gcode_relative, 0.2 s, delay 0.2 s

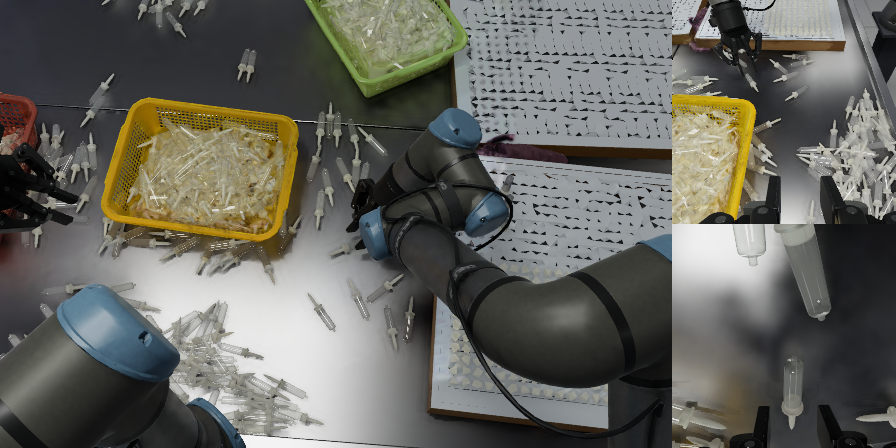R 535 -1 42, -25 45 -86, -87 -49 0, 34. L 420 422 319, 0 -72 -69, -100 0 1, 29. Camera -24 -5 1273, 43 3 -90, 8 -100 0

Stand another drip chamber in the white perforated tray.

T1 G91 G1 X-0.1 Y-0.1 Z-4.8 A0.0 B0.0 C0.0 S0.2
T2 G91 G1 X0.0 Y0.0 Z0.0 A0.0 B0.0 C0.0 S30.0
